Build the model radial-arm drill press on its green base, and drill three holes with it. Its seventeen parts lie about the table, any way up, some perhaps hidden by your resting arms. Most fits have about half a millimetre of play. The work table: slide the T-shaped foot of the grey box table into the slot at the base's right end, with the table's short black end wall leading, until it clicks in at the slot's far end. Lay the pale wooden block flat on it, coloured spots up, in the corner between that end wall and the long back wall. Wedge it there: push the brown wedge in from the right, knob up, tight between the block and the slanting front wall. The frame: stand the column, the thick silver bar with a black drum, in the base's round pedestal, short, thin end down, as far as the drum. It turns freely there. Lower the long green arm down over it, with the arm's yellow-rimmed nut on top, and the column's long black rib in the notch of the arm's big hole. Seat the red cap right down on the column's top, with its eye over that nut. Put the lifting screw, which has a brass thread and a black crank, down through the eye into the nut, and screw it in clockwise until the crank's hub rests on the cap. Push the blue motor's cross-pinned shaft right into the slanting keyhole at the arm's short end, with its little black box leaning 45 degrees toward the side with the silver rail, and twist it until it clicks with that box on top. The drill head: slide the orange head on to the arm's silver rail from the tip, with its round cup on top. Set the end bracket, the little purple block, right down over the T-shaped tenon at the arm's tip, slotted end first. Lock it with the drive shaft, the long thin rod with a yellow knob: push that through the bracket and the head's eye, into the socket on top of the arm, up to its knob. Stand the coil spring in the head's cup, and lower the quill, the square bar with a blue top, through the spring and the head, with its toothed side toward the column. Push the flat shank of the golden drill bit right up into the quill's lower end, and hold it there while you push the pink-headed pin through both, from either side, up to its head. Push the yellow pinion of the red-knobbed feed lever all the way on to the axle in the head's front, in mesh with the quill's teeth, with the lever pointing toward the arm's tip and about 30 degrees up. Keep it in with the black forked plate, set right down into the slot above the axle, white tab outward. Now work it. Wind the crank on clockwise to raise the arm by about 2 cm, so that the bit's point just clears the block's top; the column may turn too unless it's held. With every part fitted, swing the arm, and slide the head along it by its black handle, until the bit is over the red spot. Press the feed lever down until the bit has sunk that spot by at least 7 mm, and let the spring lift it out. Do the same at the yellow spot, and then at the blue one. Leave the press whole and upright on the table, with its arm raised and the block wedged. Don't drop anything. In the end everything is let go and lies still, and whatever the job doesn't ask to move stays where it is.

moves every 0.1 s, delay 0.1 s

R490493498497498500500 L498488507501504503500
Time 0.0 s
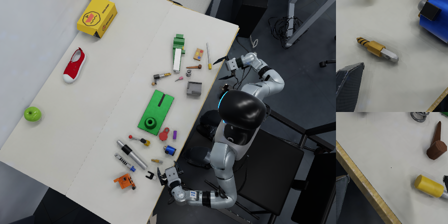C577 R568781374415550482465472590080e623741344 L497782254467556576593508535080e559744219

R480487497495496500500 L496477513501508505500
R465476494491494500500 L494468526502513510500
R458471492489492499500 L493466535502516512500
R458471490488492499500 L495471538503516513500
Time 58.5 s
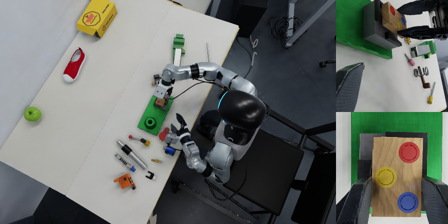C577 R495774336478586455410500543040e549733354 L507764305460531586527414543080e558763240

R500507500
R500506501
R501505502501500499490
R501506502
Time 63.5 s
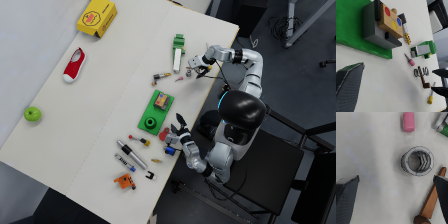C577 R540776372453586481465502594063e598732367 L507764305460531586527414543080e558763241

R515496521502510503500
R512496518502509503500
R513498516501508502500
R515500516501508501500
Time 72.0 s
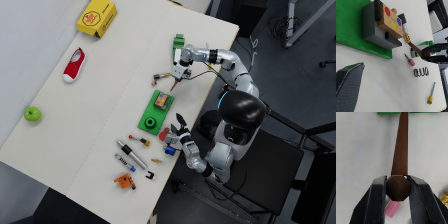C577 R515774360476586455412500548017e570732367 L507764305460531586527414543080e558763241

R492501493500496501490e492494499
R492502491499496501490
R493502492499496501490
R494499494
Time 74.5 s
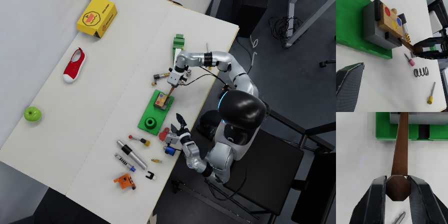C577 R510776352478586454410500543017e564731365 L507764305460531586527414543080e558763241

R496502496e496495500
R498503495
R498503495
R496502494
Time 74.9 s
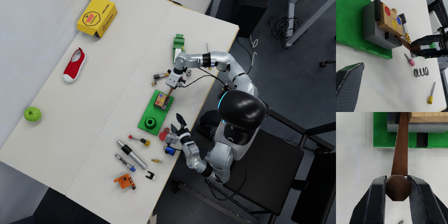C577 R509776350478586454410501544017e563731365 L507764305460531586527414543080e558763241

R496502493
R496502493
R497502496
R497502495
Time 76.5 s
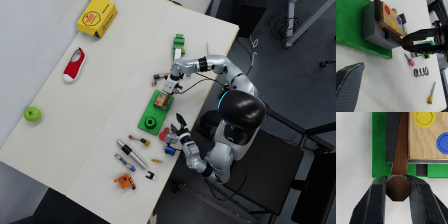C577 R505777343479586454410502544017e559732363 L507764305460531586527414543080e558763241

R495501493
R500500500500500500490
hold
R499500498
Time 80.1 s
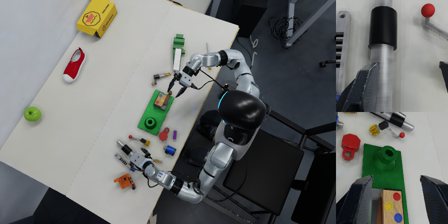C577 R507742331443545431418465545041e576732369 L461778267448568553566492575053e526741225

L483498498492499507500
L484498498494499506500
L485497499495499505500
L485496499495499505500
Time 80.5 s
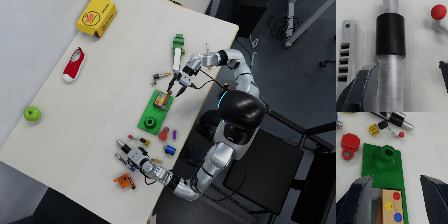C577 R507742331443545431418465545041e576732369 L457779268446569548568501574053e523741228

L486496499495499505500
L487496498496499505500
L489495497497498504500
L491493496499498504500
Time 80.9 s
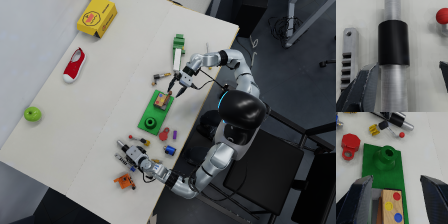C577 R507742331443545431418465545041e576732369 L455780269445570546568506573053e522742229

L492492496500498504500
L492492496500498503500
L492492496500498504500
L492492496500498503500
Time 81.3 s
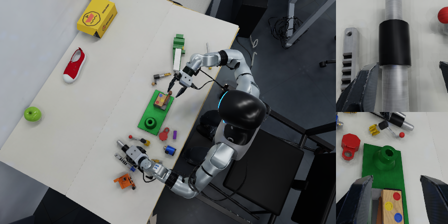C577 R507742331443545431418465545041e576732369 L455780269445570545568506573053e521742229

L493493496500498503500
L495495498
L497496499
L499498499
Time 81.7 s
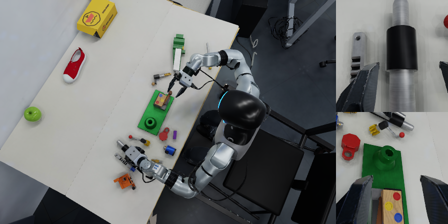C577 R507742331443545431418465545041e576732369 L453778268443569545567508574053e521742230

hold
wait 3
L498502501
L496504502499501501500
L495506503498501501500
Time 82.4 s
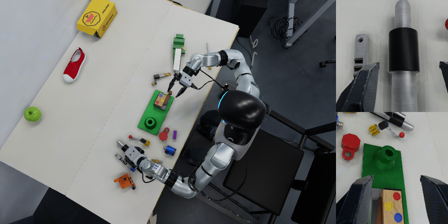C577 R507742331443545431418465545041e576732369 L452778268441568544566509574053e521742230

L496509505
L496509506498500500500
L496509505
L496509505498500501500
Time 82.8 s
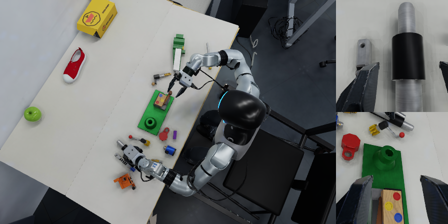C577 R507742331443545431418465545041e576732369 L451780270441568543567511574053e519742232

L495508504
L495508504
L495507505
L496508506
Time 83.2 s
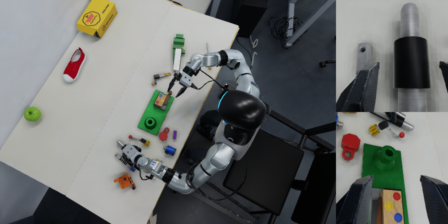C577 R507742331443545431418465545041e576732369 L448782270439568541566514574053e518743234

L497509506
L497509505
L497508506
L497508507
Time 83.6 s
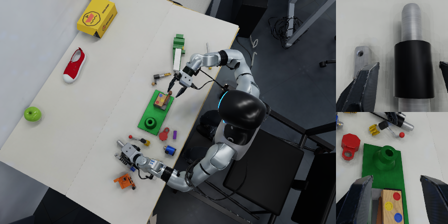C577 R507742331443545431418465545041e576732369 L447783271439568541566514574053e517744236

L497508507
L497508506
L498505505
L500504504
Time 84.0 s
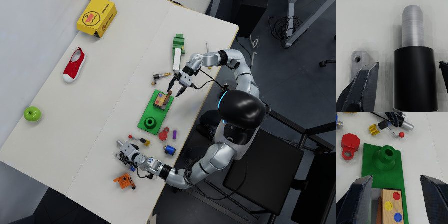C577 R507742331443545431418465545041e576732369 L445785272439568541565513574053e516744238

L502502504
L502502504
L502502505
L502502504
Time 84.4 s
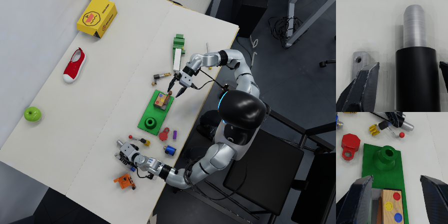C577 R507742331443545431418465545041e576732369 L445785272440568541566513574053e516745238

L501502503
L500500502
hold
hold
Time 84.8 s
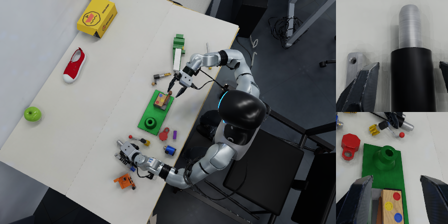C577 R507742331443545431418465545041e576732369 L445786273440568542566513574053e516745238

hold
L500500500499500501460
L500500500499500501460
L500500500500500501460
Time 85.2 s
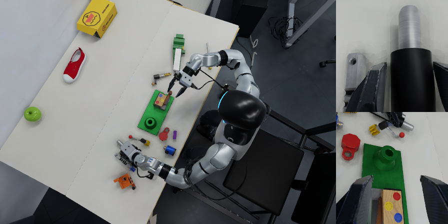C577 R507742331443545431418465545041e576732369 L445786273440568541566514574034e516745238

L500500500500500500466
L500500500500500500466
L501501500500500500466
hold
hold
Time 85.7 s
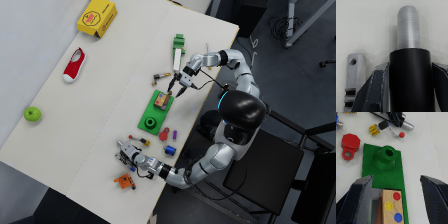C577 R507742331443545431418465545041e576732369 L445786273440568541566514573034e516745238

hold
hold
R496502500498501496500 L502487500499501500490
R493505500495502493500 L504474500498502501490
R490508500492503488500 L508461500495505503490
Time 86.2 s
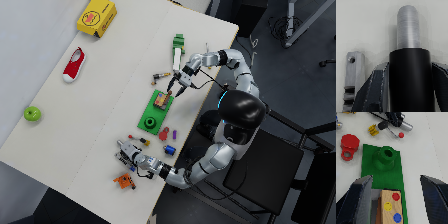C577 R506742331444545431417467546041e575732368 L447784272441570540568515572034e516743237

R490510501491504486500 L510453502493508507490
R491509501492504487500 L511459502493509507490
R490511501491504486500 L514463504491511508490
R488511500490504484500 L515463504489513509490
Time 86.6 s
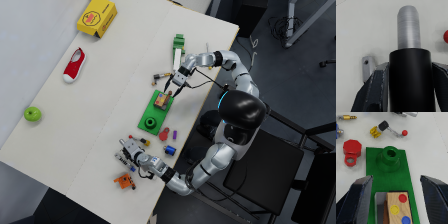C577 R503745331447545428416484552041e569732367 L452772273442571540574525563034e517737231

R485511500489505482500 L516464505487515510490
R486512501489506481500 L516467506487516510490
R486513501488506481500 L515471506486516510490
R486513501488505481500 L513473505486515511490
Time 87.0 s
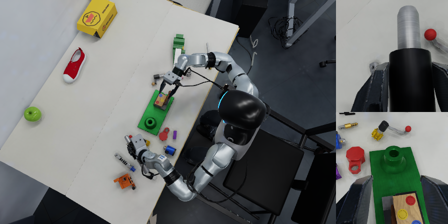C577 R496748330452545425420511558041e561732364 L459761276443572540582543539034e518728227

R485512500488505482500 L512476505485515511490
R486512501488505482500 L510476505486515511490
R486512501488506482500 L509478505485515511490
R486511501489506481500 L508479506486515511490
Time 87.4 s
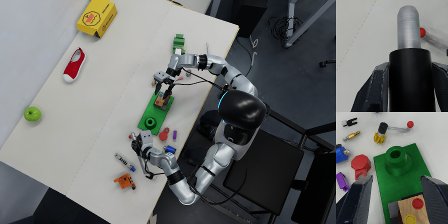C577 R492751330456544422427533560041e555731360 L464755278444573539582554518034e518721226

R491507500493504487500 L508480506485515512490
R497505501497502493500 L508481505485515512490
R501503502 L507483505485514512490
L506484505485514511490
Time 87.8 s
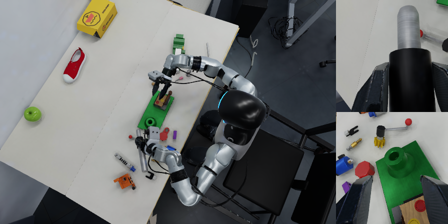C577 R489753331457543421434544560041e550729357 L469750281444573538577564492034e519715225

L505486505485514511490
R501501498 L504487504485514512490
L503489504485514512490
R500499498 L503489505485514512490
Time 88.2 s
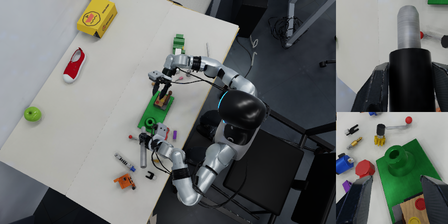C577 R490754331457543421434545560041e550729357 L473747285444574537566567466034e518713226

R500499499 L502489506485514512490
R500499499 L501490506485514512490
L501492507486514512490
L501494508486514512490
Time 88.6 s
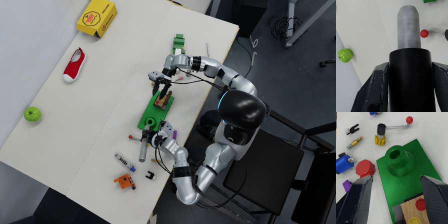C577 R490753330458543420433544560041e550729357 L476745288443574535549566442034e517712227

L500495508486514512490
L500495509486514512490
L499496509486514512490
L499497510486515511490
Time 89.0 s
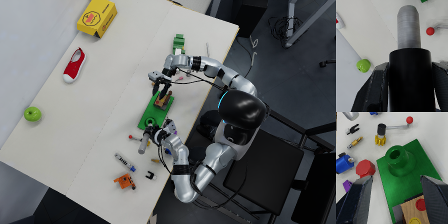C577 R490753330458543420433544560041e550729357 L479745292441573534529559424034e515714229

L498499510486514511490
L497500510486514512490
L497501511486514512490
L496502510486514512490
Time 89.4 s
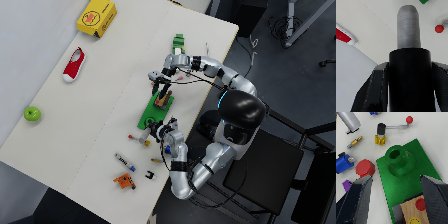C577 R490753330458543420433544560041e550729357 L481747296440573534506546412034e512716232

L496503511486514511490
L495505511486513511490
L495506513486514512490e490511514
L494508513486514512490
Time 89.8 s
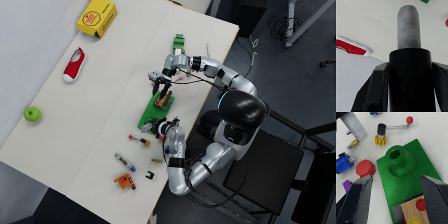C577 R490753330458543420433544560041e550729357 L482751300439572533484530406034e509718236

L492510513486514512490
L491511513487513511490
L492507509491508508490
L492506507494505507490
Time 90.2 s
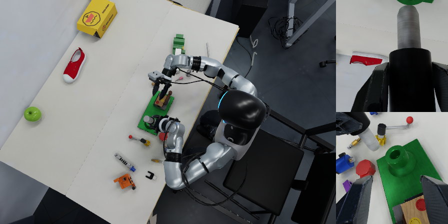C577 R490753330458543420433544560041e550729357 L482757305438571533464512407034e506722241

L491505506496503506490
L491506507497504505490
L491504506498503505490
L491502505498502504490
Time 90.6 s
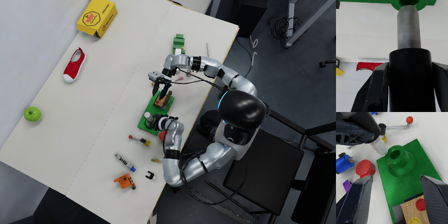C577 R490753330458543420433544560041e550729357 L481760306437571532460506409034e505723243

L493501506499502504490
L492501505498502504490
L492500506499502504490
L493499504500501504490
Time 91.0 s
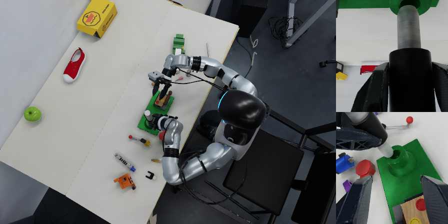C577 R490753330458543420433544560041e550729357 L481763307437571532456502410034e505724244

L494496503501500503490
L494494503502499503490
L495494502
L495494502
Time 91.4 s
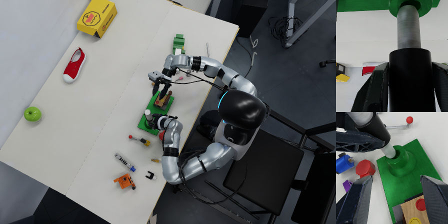C577 R490753330458543420433544560041e550729357 L480763307437570532455501411034e505725245

L495494502
L495494502
L496496502
L498497501
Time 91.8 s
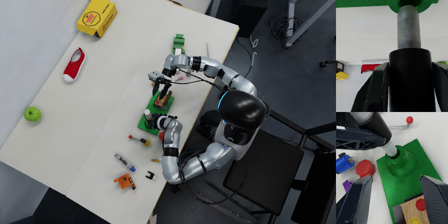C577 R490753330458543420433544560041e550729357 L479762308435569532456501410034e505725245

L499498501
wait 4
L502500499499501499490
L503501498
L503504498
L502507499
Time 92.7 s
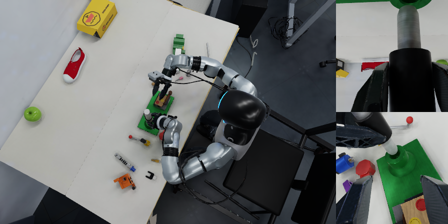C577 R490753330458543420433544560041e550729357 L479762308435569533455501410034e505724245

L501506498
L500505499
L501504498
L500504498
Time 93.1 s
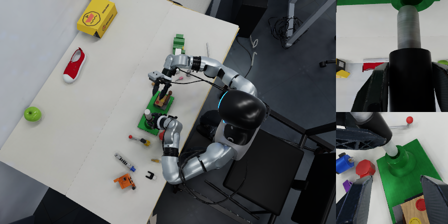C577 R490753330458543420433544560041e550729357 L479762308435569533455501411034e505725245

L501504498
L501504498
L501503498
hold
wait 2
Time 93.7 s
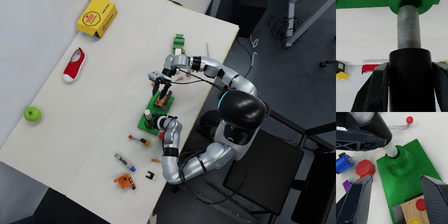C577 R490753330458543420433544560041e550729357 L480763307436569533455501411034e505725244

hold
L500501500499501500490
L500501500499502500490
L499502500
L499501500
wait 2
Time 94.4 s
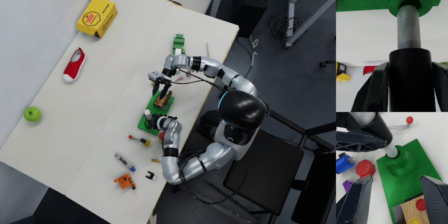C577 R490753330458543420433544560041e550729357 L480764307436569533454500411034e505725244

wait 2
L500501500
L500501501501501500490
L500503501
L499505500
L499506499
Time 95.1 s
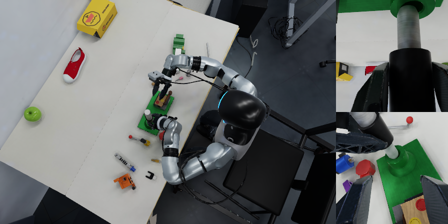C577 R490753330458543420433544560041e550729357 L480765308437569534453501412034e505725244

L500507500
L501507501
L501507502
L502508502
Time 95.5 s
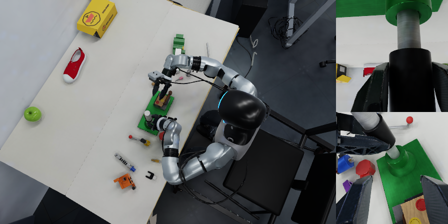C577 R490753330458543420433544560041e550729357 L479767307436569534454500411034e505726244

L502508502500501499490
L502508502
L502509502
L502508501
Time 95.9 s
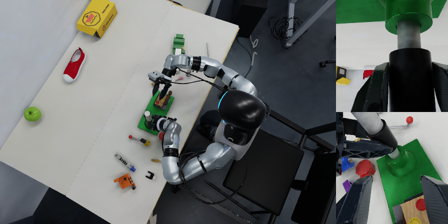C577 R490753330458543420433544560041e550729357 L479770307436569533453500411034e505728244

L502508502
L502508502
L502508502
L502508502
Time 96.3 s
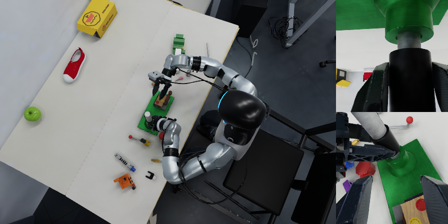C577 R490753330458543420433544560041e550729357 L479772307436570533453500412034e506729244

L502509502
L502510502
L502509502
L502507501
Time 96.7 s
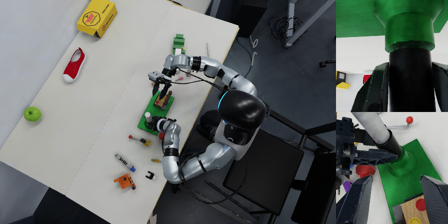C577 R490753330458543420433544560041e550729357 L479775307436570533453500411034e506730245

L503505501
L504506500500500499490
L500500500500500500490
hold
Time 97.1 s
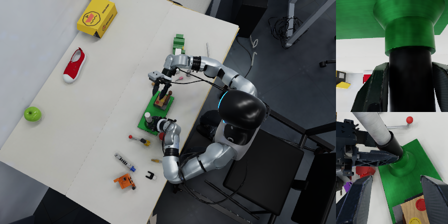C577 R490753330458543420433544560041e550729357 L479775307436569534454500411035e506731245

hold
hold
L502501501500500499525
L503501502501501499525
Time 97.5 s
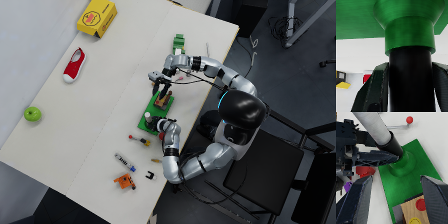C577 R490753330458543420433544560041e550729357 L479775307436569534454500411036e506731245

L503501502501501499522
L503502501500501499505
L503502500
L503502500
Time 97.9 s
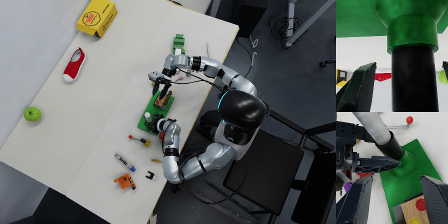C577 R490753330458543420433544560041e550729357 L479775308436569535453501412058e506731245

L503502500
L503502500
L502502500
L502502500
L501502500
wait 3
R501501504501504500509 L507493494
R502503508502509500509 L513485488
R505503511502513499505 L517472486500503500500
